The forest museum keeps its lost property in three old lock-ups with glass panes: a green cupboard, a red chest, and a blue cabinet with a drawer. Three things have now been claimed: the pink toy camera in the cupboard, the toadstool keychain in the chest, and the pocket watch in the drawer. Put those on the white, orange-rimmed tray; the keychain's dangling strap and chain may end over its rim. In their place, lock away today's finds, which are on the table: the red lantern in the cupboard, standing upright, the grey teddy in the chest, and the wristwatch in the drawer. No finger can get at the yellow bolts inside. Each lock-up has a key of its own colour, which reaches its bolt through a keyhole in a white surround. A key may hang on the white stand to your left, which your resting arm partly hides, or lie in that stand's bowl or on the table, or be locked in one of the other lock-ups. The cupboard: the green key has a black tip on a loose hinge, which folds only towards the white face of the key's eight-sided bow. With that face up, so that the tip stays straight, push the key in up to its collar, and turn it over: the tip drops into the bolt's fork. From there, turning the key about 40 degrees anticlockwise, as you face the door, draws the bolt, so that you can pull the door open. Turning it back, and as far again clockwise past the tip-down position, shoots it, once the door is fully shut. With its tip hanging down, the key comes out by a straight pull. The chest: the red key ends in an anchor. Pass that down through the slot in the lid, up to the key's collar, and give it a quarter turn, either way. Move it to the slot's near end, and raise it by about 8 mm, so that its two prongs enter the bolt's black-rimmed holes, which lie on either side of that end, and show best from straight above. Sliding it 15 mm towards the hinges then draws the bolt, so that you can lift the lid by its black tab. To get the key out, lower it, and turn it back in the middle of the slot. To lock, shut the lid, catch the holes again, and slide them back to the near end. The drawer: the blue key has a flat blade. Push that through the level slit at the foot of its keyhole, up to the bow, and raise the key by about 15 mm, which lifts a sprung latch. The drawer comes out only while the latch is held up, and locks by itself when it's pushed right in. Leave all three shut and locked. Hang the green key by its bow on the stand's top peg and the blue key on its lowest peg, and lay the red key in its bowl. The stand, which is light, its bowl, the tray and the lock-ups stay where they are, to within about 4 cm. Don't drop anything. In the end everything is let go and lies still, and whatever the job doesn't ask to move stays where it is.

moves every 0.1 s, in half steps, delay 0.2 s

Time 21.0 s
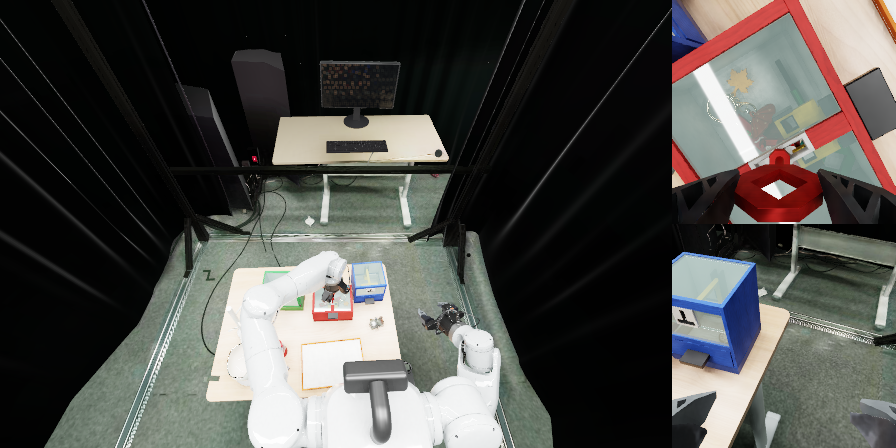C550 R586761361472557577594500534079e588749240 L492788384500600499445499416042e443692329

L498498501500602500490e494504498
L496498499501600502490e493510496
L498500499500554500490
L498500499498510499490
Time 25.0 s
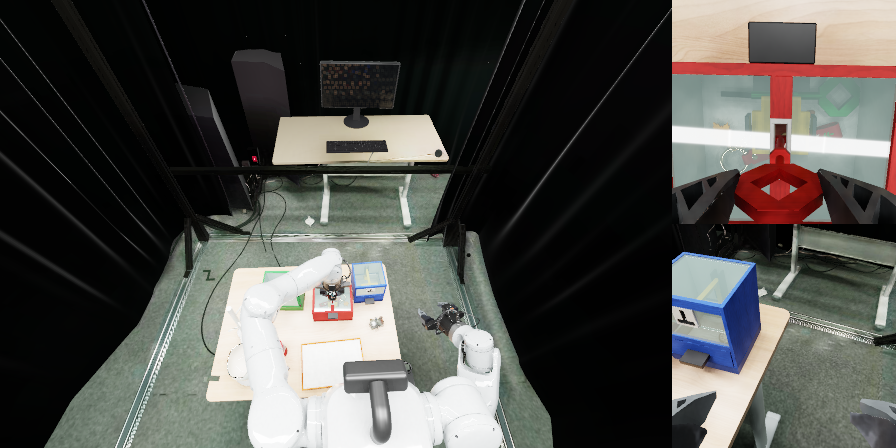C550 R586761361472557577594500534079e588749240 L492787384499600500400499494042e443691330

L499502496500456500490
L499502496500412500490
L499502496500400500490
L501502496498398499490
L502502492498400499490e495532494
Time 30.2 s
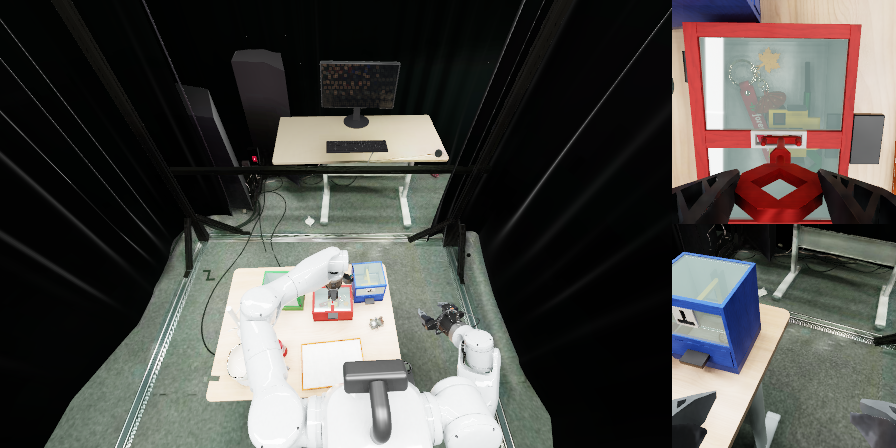C550 R586761361472557577594500534079e588749240 L492780383496600498505499400042e442694329

L499488502
L498502499e503484503
L498506501e503482503
L494506505
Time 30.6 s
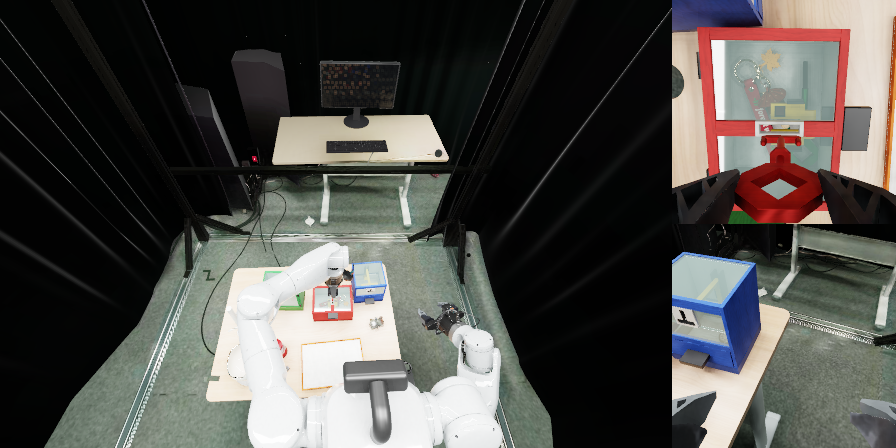C550 R586761361472557577594500534079e588749240 L492774383496600498506499400042e441690329

L497506503
L499506504
L499510502
L499510502
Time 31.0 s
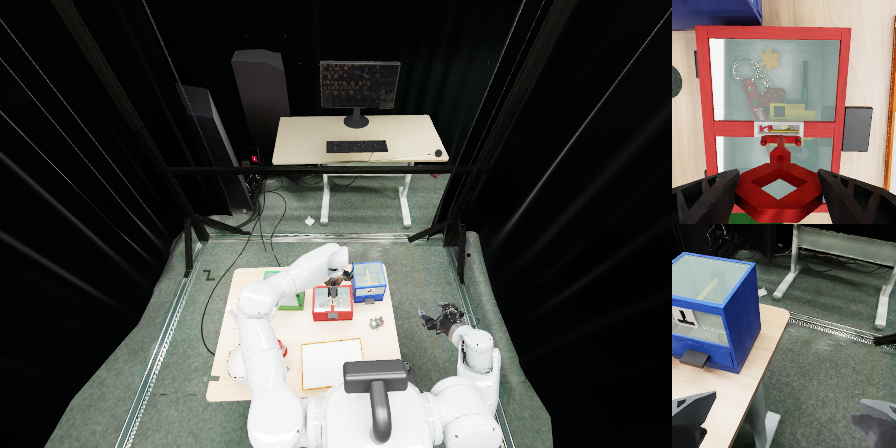C550 R586761361472557577594500534079e588749240 L492775383496600499505499400042e442689329

L499508502502500499490
L499508502
L498508499e500494500
L499508502e504492501
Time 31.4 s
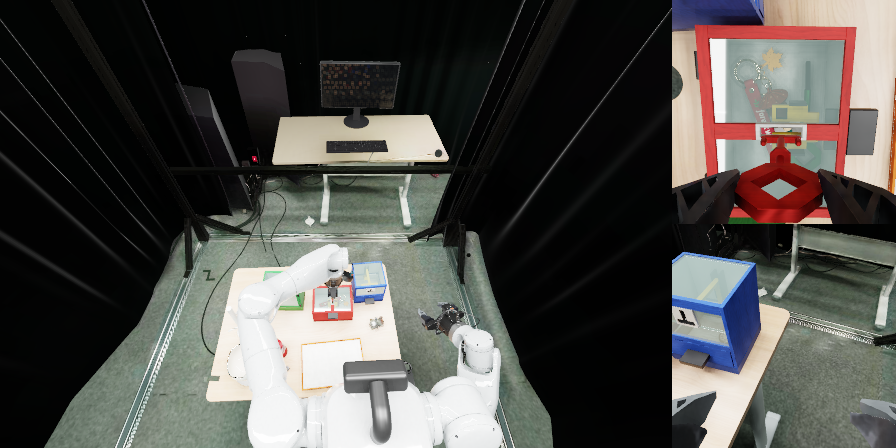C550 R586761361472557577594500534079e588749240 L492777383496600500505500400042e442689329

L497506503
L499508504
L499508502
L499508502501500498490
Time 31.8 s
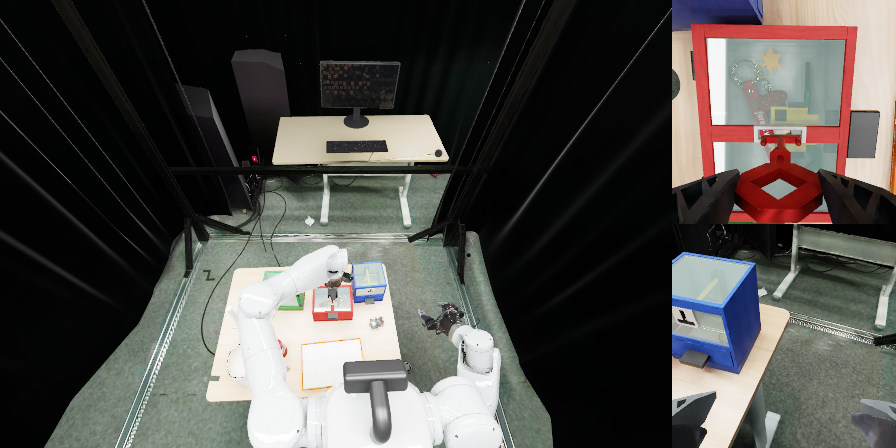C550 R586761361472557577594500534079e588749240 L492778383496600500505500400042e442689329

L499508502
L498508501
L499508502
L499508504
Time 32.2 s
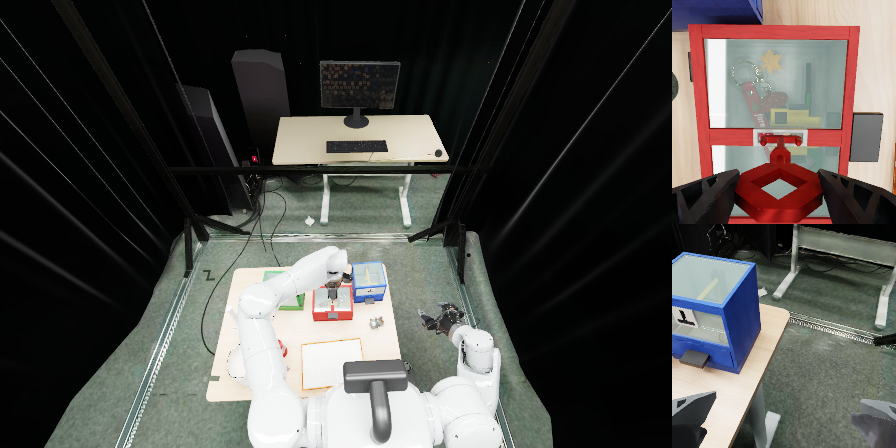C550 R586761361472557577594500534079e588749240 L492779383497600500505500400042e442690329

L499508504
L499508504
L499508504501500498490
L499508502e500492500
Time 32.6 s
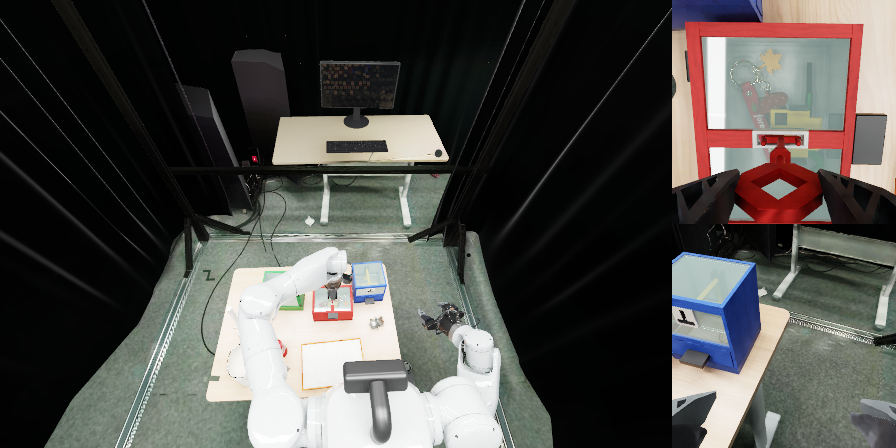C550 R586761361472557577594500534079e588749240 L492781383497600500505500400042e442691329

L499506502e502492501
L496506505
L499506504
L498502501
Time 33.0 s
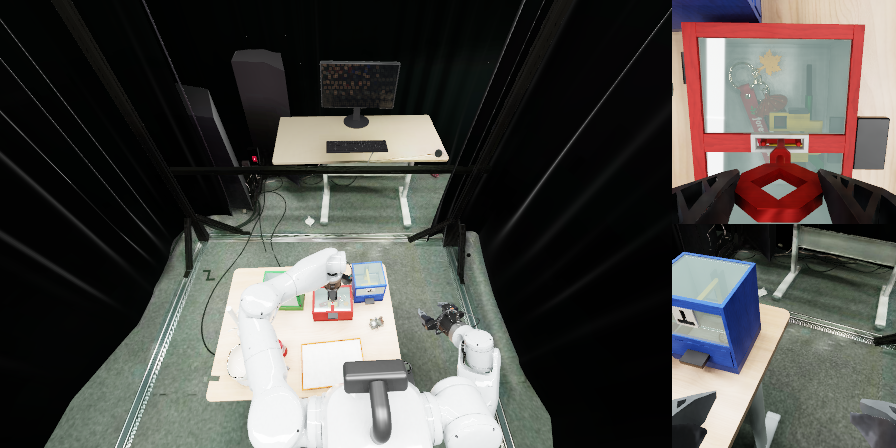C550 R586761361472557577594500534079e588749240 L492782383498600499505500400042e442690329

L499494502
L499490502
L499490502
L498494501
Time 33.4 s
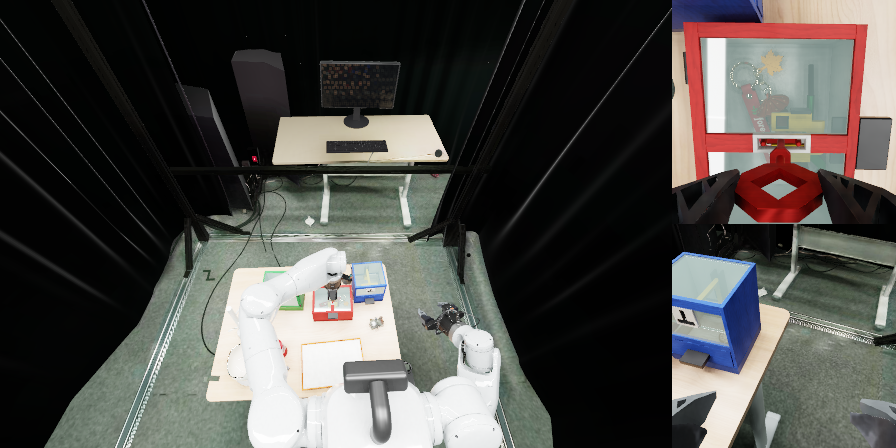C550 R586761361472557577594500534079e588749240 L492782384498600500505500400042e442690329

hold
hold
hold
hold
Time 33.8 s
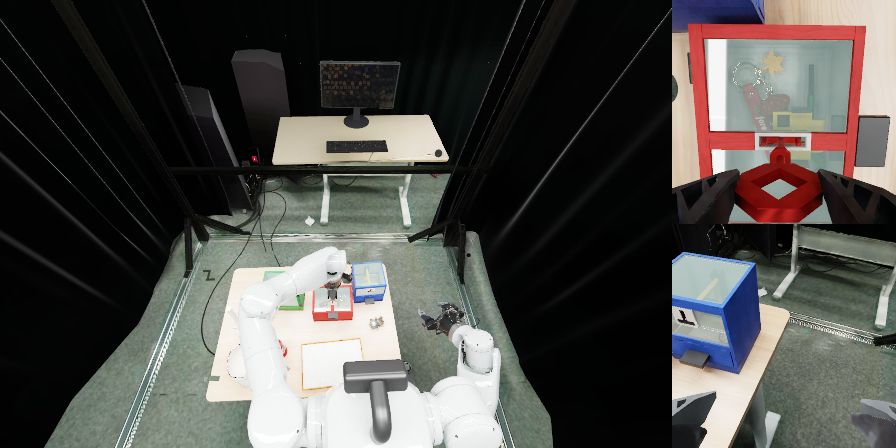C550 R586761361472557577594500534079e588749240 L492781384498600500505500400042e442689329

L498478499
L500456500
L501458504509494490490
L503468505514488481490
L502482501515486475490
L506490502519486472490
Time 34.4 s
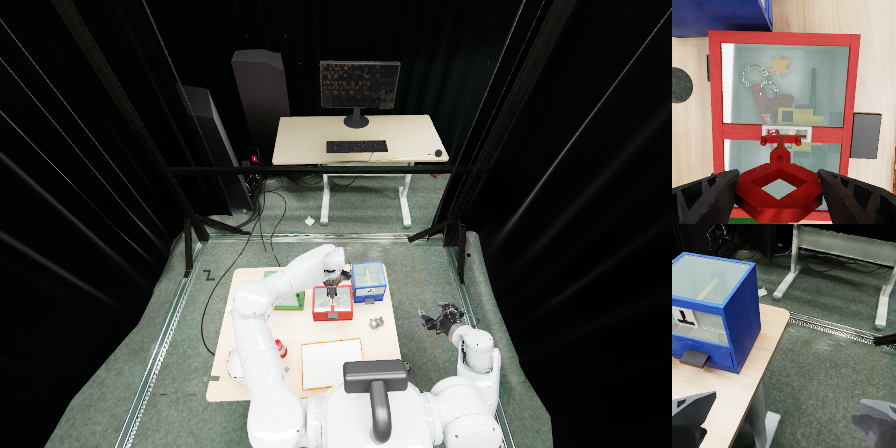C550 R586761361472557577594500534079e588749240 L491774384504600505510504401042e436688326

L504496499519484472490
L506494500517484471490
L506494500517484470490
L504494501519482470490
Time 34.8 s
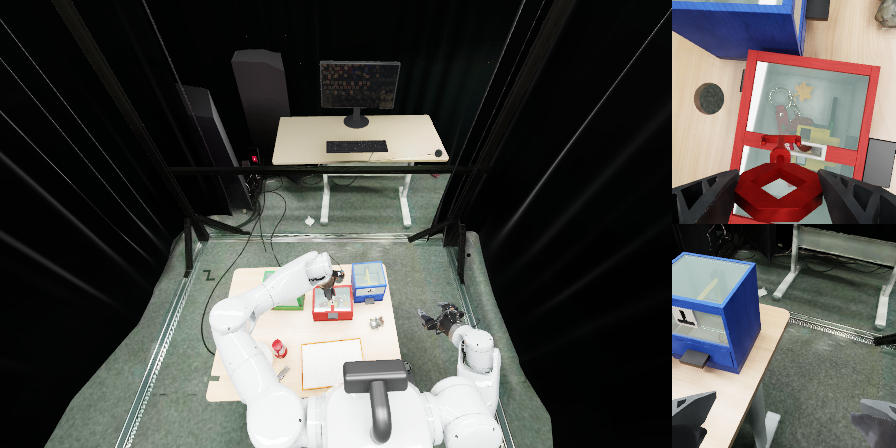C550 R586761361472557577594500534079e588749240 L491772386520596518522514403042e424694318

L502494499519484472490e457530446
L504494499519484472490e463522448
L499494502519484472490
L500496500517484471490
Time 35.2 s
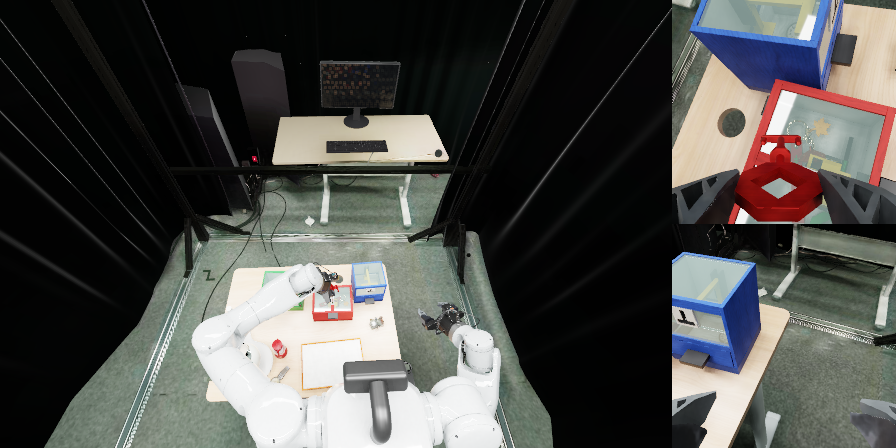C550 R586761361472557577594500534079e588749240 L492770387536586535538521410042e414701307

L502496501518482474490
L506496500518482474490
L513498499516482473490
L512500501517480476490
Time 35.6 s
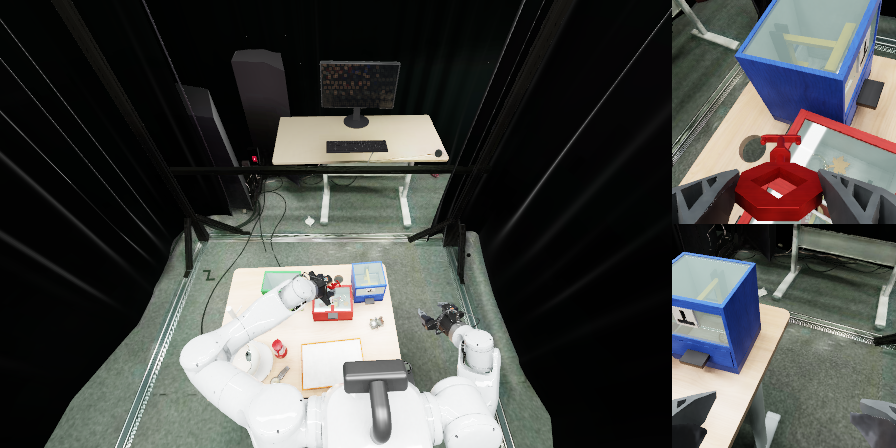C550 R586761361472557577594500534079e588749240 L492768388547571552553524419042e409706297

L520502504517480476490
L524504503515480475490
L532506503517480476490
L537506502517478478490
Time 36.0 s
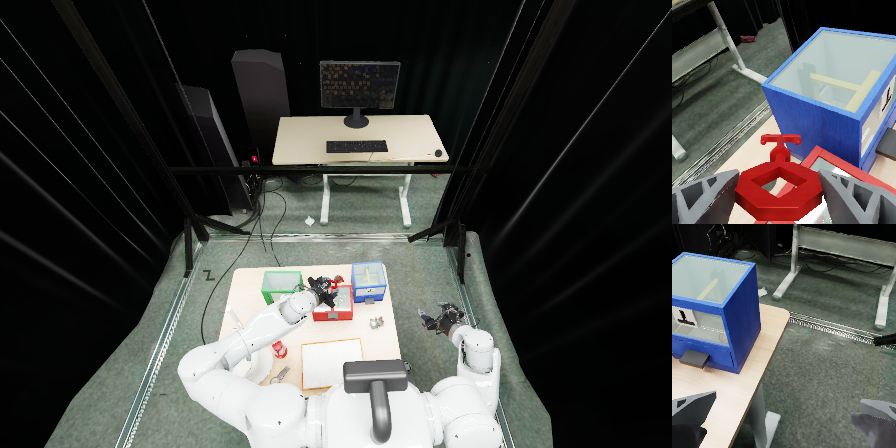C550 R586761361472557577594500534079e588749240 L495767390549554568569524432042e408712291

L543510504516478480490e535564495
L548508506517478478490e544572498
L550514508515474477490
L551516511514472479490
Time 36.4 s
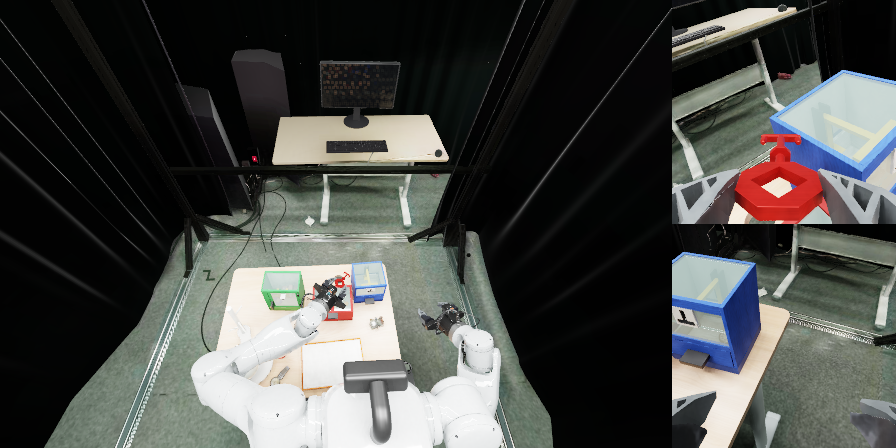C550 R586761361472557577594500534079e588749240 L503767391544536582582520447042e414722291

L558516508514474481490
L558520508514474481490
L556520508513476483490
L546520507510478486490
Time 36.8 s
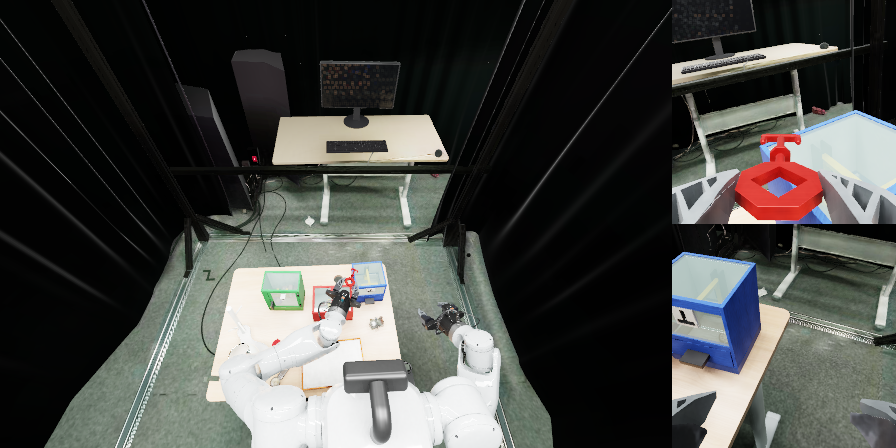C550 R586761361472557577594500534079e588749240 L515768395529516594595511469042e430738293

L536514506507482490490e573540494
L518510503504490495490e540524491
L509510505504492495490
L510506507506490493490
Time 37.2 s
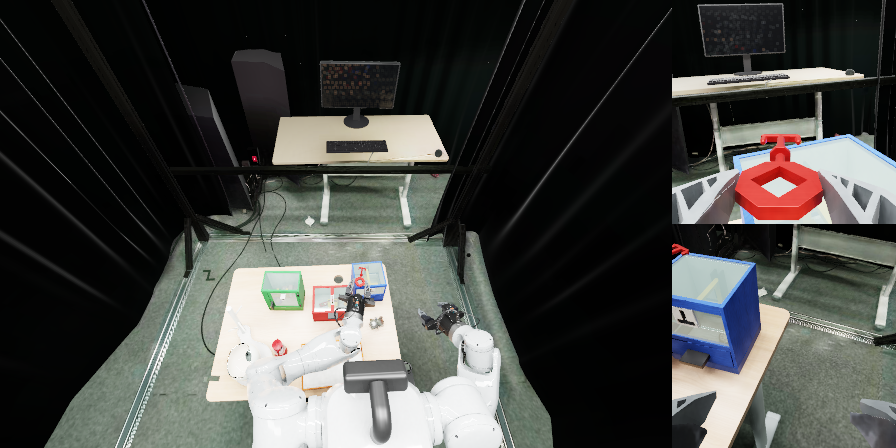C550 R586761361472557577594500534079e588749240 L523770395519509598598506480042e443746294

L518506503504490493490
L514508502504492495490
L512506503503494497490
L510508503501494498490
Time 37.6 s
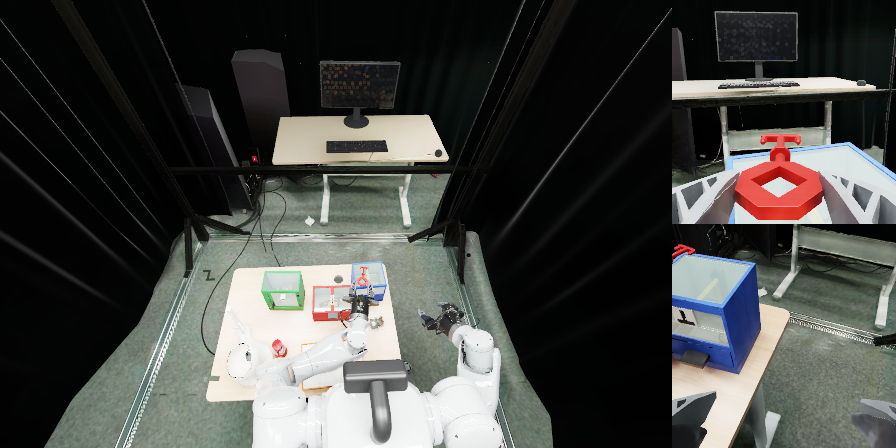C550 R586761361472557577594500534079e588749240 L525771396513504599599502487042e450748294

L510504501501494496490
L510504501503496497490
L508506502503496497490
L502506501
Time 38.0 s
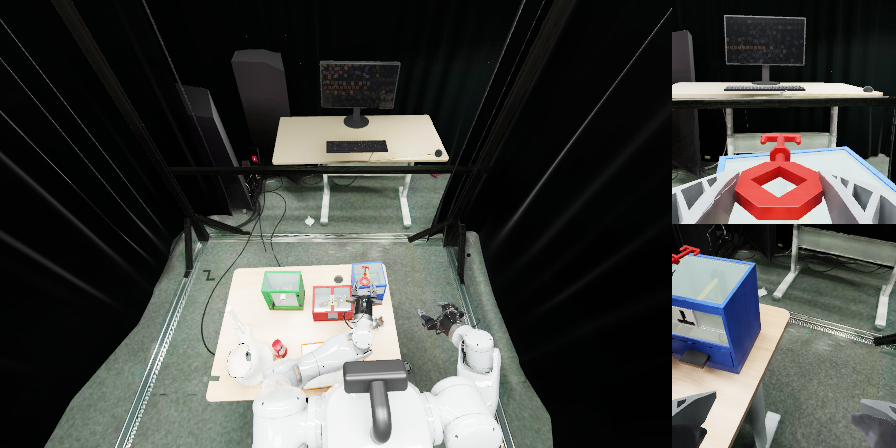C550 R586761361472557577594500534079e588749240 L528771397509502600600499491042e455749294

hold
hold
hold
L501512498
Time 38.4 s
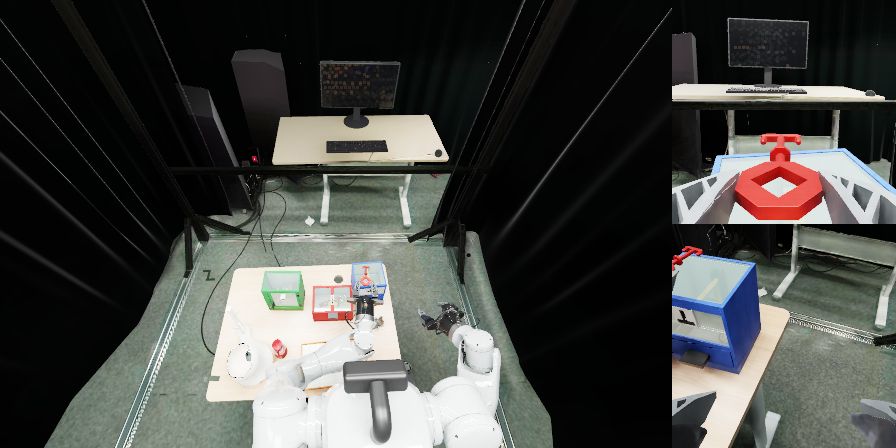C550 R586761361472557577594500534079e588749240 L528772397508501600600499492042e457749294

L501520498
L501522498
L500518500
L502514499
L502510499
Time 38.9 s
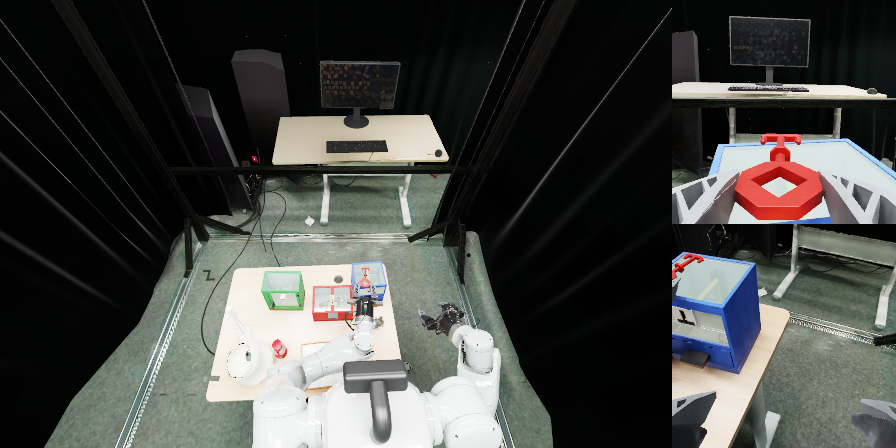C550 R586761361472557577594500534079e588749240 L528775397508501600600498492042e458750294

L502508499
L502510499
L502512499
L502514499
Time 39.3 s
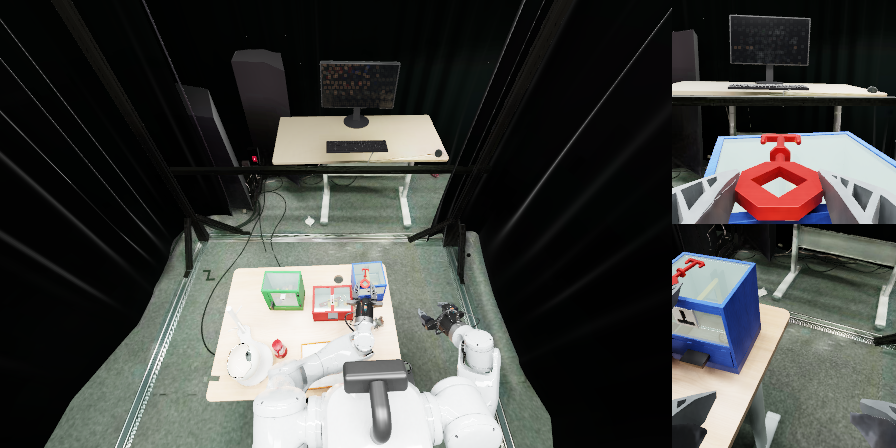C550 R586761361472557577594500534079e588749240 L528777397508501600600498492042e459750294

L501514498498500501515
L501514496497500503515
L499514496497500503513
L492514500
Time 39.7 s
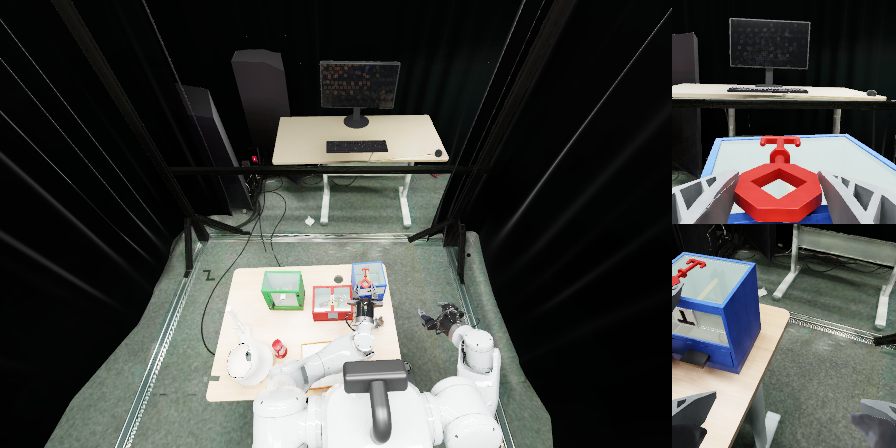C550 R586761361472557577594500534079e588749240 L529777397508500600600498492048e459750294

L492514500
L492514500
L492514500
L492514500
L492514500
L492514500
L492514500
L492514500
L492514500
L492514500
L492514500
L492514500
L492514500
L492514500
L492514500
L492514500
L490504497
L492496493
L491496466
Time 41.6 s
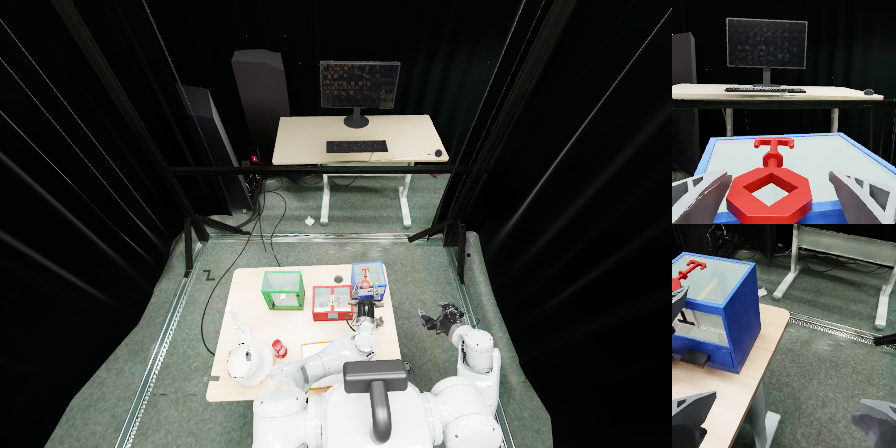C550 R586761361472557577594500534079e588749240 L529777397509500600600499491056e459750293

L495496438
L499502448
L486508454488500499500
L467510447482498499500
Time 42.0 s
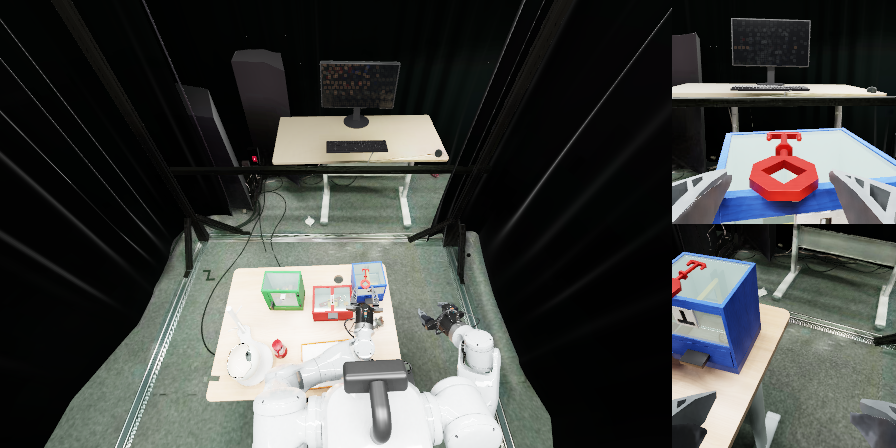C550 R586761361472557577594500534079e588749240 L528776388508501600600499492056e454751289

L455516447475496499500e452504449
L449520454469494499500e454502449
L464510473480496498500
L464508475482496499500
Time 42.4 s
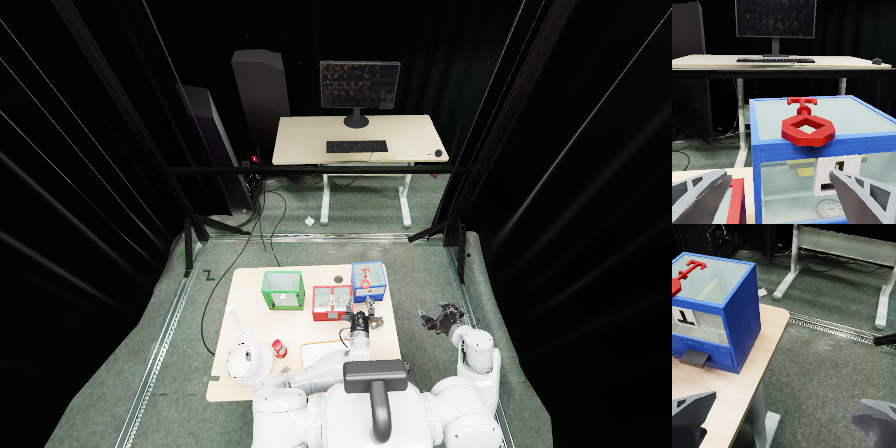C550 R586761361472557577594500534079e588749240 L519780378505520598600499495056e446751282

L452518465471494500500
L463510477481496501500
L465506477482498499500
L452520465471496500500
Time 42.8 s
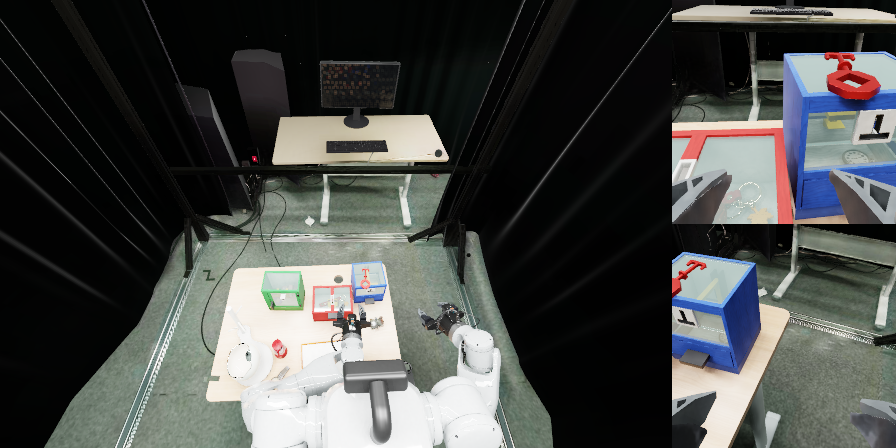C550 R586761361472557577594500534079e588749240 L512783373502533594600499498056e440750277

L463508477481496501500e481496472
L469506478485496500500e487498473
L465514471479496500500
L462510474479496500500
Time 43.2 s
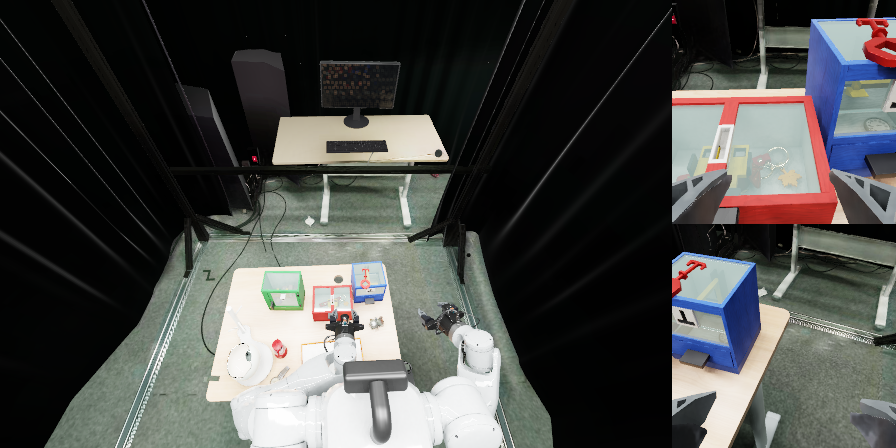C550 R586761361472557577594500534079e588749240 L504786368500548588600499500056e435749273

L478502489490496499500
L482502491492498500500
L481508486489498501500
L478504489491498502500
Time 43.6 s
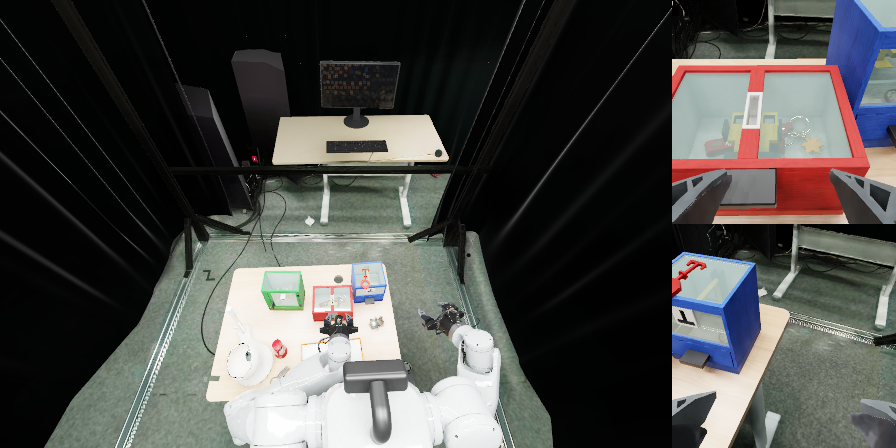C550 R586761361472557577594500534079e588749240 L499789363498558582600499503056e432747271

L484504489492498500500
L486502492494498500500e501502484
L490502493494500500500e503504482
L493502494
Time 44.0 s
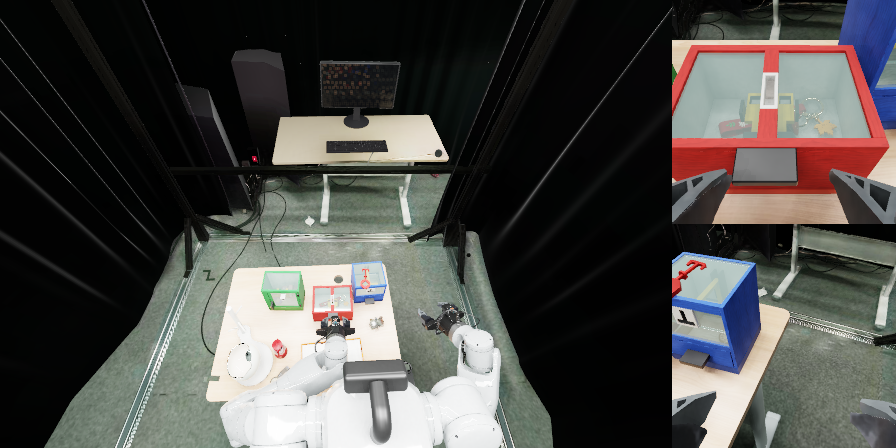C550 R586761361472557577594500534079e588749240 L495790361497563577600500504056e430746269

L493500496496498499500
L492502493494498498500
L491502495
L494500498
